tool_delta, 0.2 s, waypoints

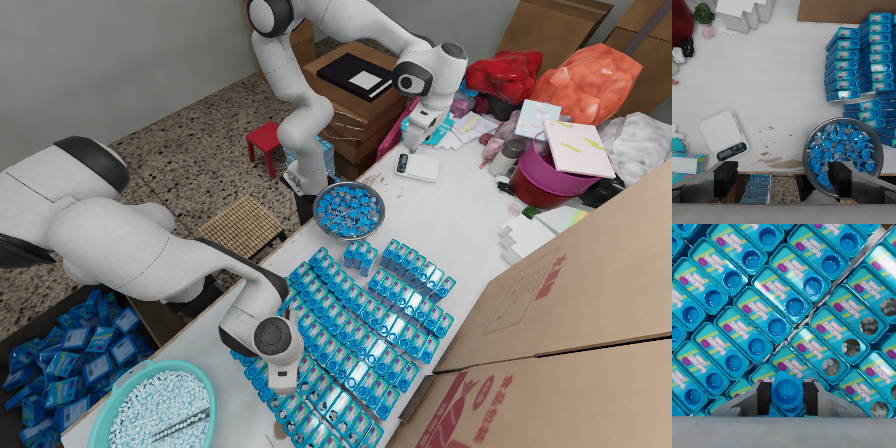R -121 820 83, -1 100 0, 3 0 -100, 28. L 284 595 692, -2 100 -1, -66 -2 -75, 78. Camera 957, 0 85 53, 100 0 0

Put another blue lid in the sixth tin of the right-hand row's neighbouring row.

R491518510500500502499 L499500500
